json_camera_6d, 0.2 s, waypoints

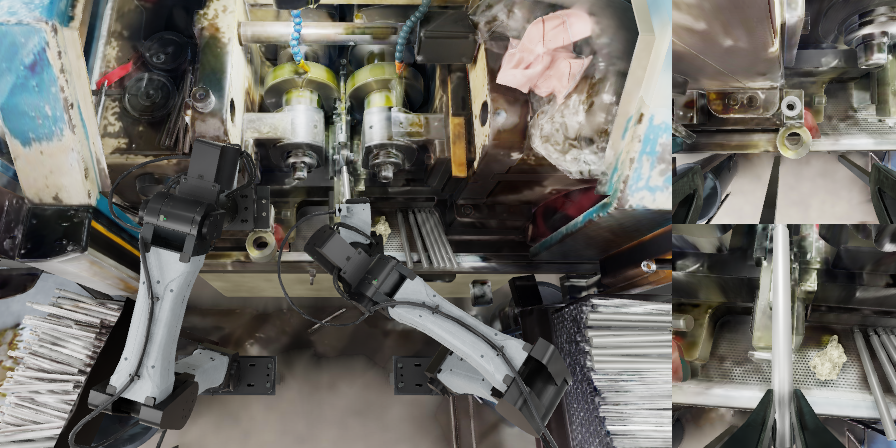R 30 22 918, -4 -38 92, 100 -8 1, 12. L -178 -35 809, 0 -13 99, 100 0 0, 98. Camera 1064, 0 -32 -95
{"right": {"position": [0.030, 0.022, 0.918], "rotation": [-0.072, -0.921, -0.383, 0.996, -0.083, 0.012], "gripper": 0.012}, "left": {"position": [-0.178, -0.035, 0.809], "rotation": [0.003, -0.992, -0.130, 1.000, 0.002, 0.004], "gripper": 0.098}}

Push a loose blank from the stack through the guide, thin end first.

{"right": {"position": [0.026, 0.006, 0.903], "rotation": [-0.045, -0.895, -0.443, 0.997, -0.067, 0.033], "gripper": 0.000}, "left": {"position": [-0.178, -0.035, 0.809], "rotation": [0.003, -0.992, -0.130, 1.000, 0.002, 0.004], "gripper": 0.098}}
